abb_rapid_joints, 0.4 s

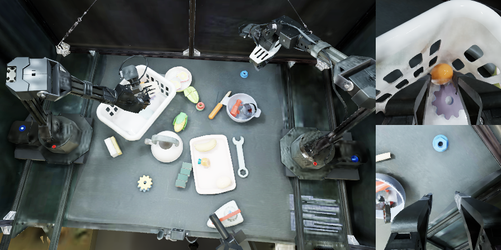R joints -60 6 14 1 69 -16, 316 -278 130, 1 0 -100, 73 -68 1, 31. L joints 16 15 37 64 55 -148, 239 191 41, 73 13 -67, 35 -92 20, 26. Camera -249 -24 942, 34 2 -94, 6 -100 0
T_ROB_R: MoveAbsJ [-60.1,6.2,13.5,0.6,69.5,-16.0], vmax, fine, tool0;
T_ROB_R: g_MoveTo 30.9;
T_ROB_L: MoveAbsJ [15.8,14.8,37.4,64.2,55.0,-147.8], vmax, fine, tool0;
T_ROB_L: g_MoveTo 26.1;

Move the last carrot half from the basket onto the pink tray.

T_ROB_R: g_MoveTo 32.3;
T_ROB_L: MoveAbsJ [7.8,3.1,29.1,51.4,64.8,-126.2], vmax, fine, tool0;
T_ROB_L: g_MoveTo 0.0;
